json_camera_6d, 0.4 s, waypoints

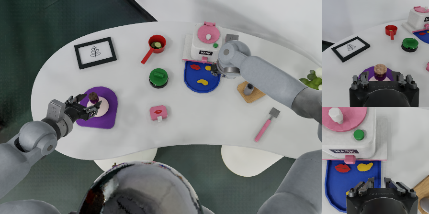R 229 -125 1277, 4 10 99, 99 13 -5, 24. L -239 -30 1150, 34 -41 85, 90 41 -17, 60. Camera 1143, 0 -39 -92
{"right": {"position": [0.229, -0.125, 1.277], "rotation": [0.135, -0.986, 0.093, 0.990, 0.131, -0.049], "gripper": 0.024}, "left": {"position": [-0.239, -0.030, 1.150], "rotation": [0.275, -0.817, -0.506, 0.899, 0.405, -0.167], "gripper": 0.060}}

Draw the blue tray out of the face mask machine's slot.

{"right": {"position": [0.232, -0.124, 1.278], "rotation": [0.137, -0.985, 0.100, 0.989, 0.131, -0.062], "gripper": 0.000}, "left": {"position": [-0.239, -0.031, 1.150], "rotation": [0.274, -0.819, -0.505, 0.899, 0.404, -0.168], "gripper": 0.000}}
